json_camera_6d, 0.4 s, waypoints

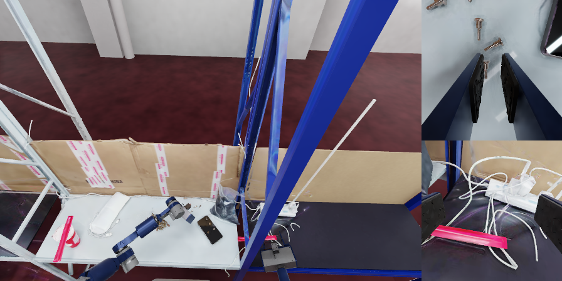R 321 510 1128, 1 -40 92, 96 -24 -12, 86. L -140 457 1288, 18 53 83, 75 47 -46, 16. Camera 1281, 2 -70 -71
{"right": {"position": [0.321, 0.510, 1.128], "rotation": [-0.265, -0.885, -0.383, 0.964, -0.239, -0.116], "gripper": 0.086}, "left": {"position": [-0.140, 0.457, 1.288], "rotation": [0.637, -0.705, 0.310, 0.749, 0.475, -0.462], "gripper": 0.016}}

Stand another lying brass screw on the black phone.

{"right": {"position": [0.321, 0.510, 1.128], "rotation": [-0.266, -0.885, -0.381, 0.964, -0.239, -0.117], "gripper": 0.086}, "left": {"position": [-0.145, 0.458, 1.294], "rotation": [0.646, -0.648, 0.403, 0.757, 0.480, -0.443], "gripper": 0.015}}
